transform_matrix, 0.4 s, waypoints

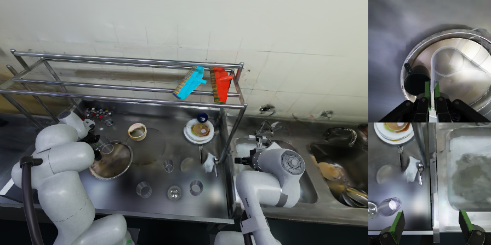R 348 -351 398, 48 1 -88, 1 -100 0, 87. L 555 633 143, 11 -5 -99, 29 -95 8, 8. Camera -40 -49 1096, 67 3 -74, 6 -100 2
right matrix: 0.878 0.007 0.479 0.348 0.005 -1.000 0.007 -0.351 0.479 -0.004 -0.878 0.398; gripper: 0.087
left matrix: 0.951 0.291 0.108 0.555 0.297 -0.954 -0.047 0.633 0.089 0.077 -0.993 0.143; gripper: 0.008

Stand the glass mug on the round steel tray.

right gripper: 0.088
left matrix: 0.952 0.285 0.112 0.555 0.290 -0.957 -0.032 0.633 0.098 0.063 -0.993 0.125; gripper: 0.000
